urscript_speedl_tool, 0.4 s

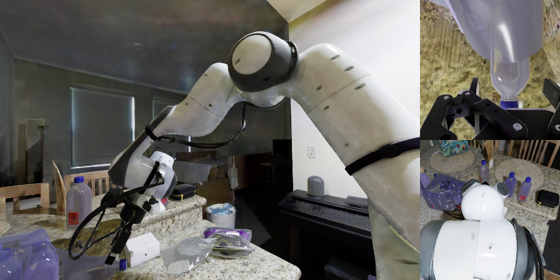R -314 343 528, -45 87 -19, -37 1 93, 87. Camera 417, 0 -1 100, 100 2 0

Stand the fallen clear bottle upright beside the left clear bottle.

speedl(in_tool([0.000, 0.000, 0.086, 0.00, 0.00, 0.00]), a=5)
rq_move(0)
